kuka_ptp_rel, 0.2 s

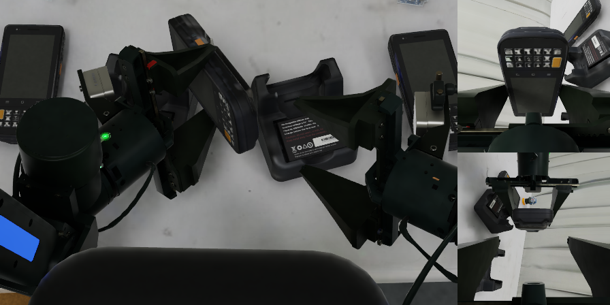R joints 11 100 35 48 -43 85, 379 -56 199, 56 80 -23, 24 12 96, 82. L joints -16 123 47 68 24 -100, 463 33 165, 75 -65 -12, -25 -11 -96, 69. Camera -9 4 849, 50 1 -87, 2 -100 0

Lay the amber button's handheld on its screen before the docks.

R: GRIP(83.6)
L: PTP_REL {A1 0.00, A2 0.01, A3 0.11, A4 0.01, A5 0.00, A6 0.02}
L: GRIP(28.5)
